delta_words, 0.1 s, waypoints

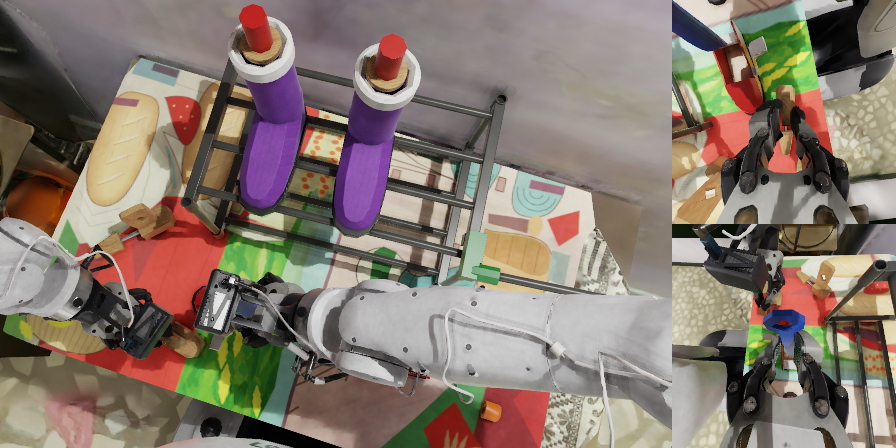R -142 751 59, -78 60 17, 25 6 97, 18. L -272 858 23, 52 79 -31, -51 0 -86, 10. Camera 960, 0 98 22, 100 0 0

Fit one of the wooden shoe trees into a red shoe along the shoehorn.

R left 1 tipaway 0 close 18 L up 10 tipaway 0 close 10
